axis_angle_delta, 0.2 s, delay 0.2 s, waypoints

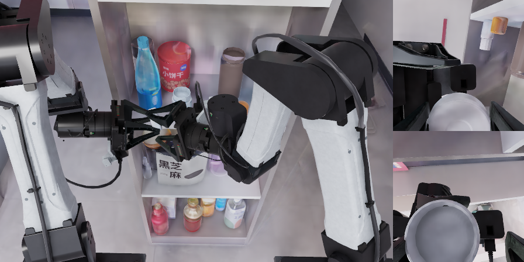R 305 116 -247, 43 88 -22, -11 -19 -98, 77. L 314 129 -249, 19 -97 -18, 96 22 -15, 51. Camera -156 36 283, 65 -1 -76, 1 -100 2

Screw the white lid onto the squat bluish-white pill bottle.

right position: -1.9 -5.8 0.7; rotation: -0.75 -0.48 -0.46 16.4; gripper: 7.7
left position: -0.2 0.2 0.2; rotation: 0.80 -0.44 -0.41 4.3; gripper: 3.6
